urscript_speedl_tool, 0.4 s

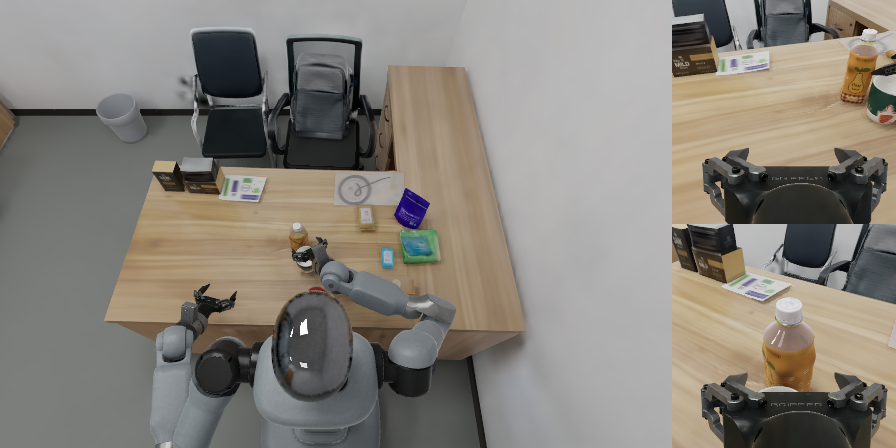R -102 1281 621, -40 59 70, 87 0 49, 102. L -381 1244 422, 19 59 78, 97 2 -25, 102. Camera 1405, 2 88 48, 100 -2 0

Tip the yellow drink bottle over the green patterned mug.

speedl(in_tool([-0.003, -0.003, 0.128, 0.01, 0.00, 0.01]), a=5) # right
rq_move(0) # right
speedl(in_tool([0.000, 0.000, 0.000, 0.00, 0.00, 0.00]), a=5) # left
rq_move(0) # left
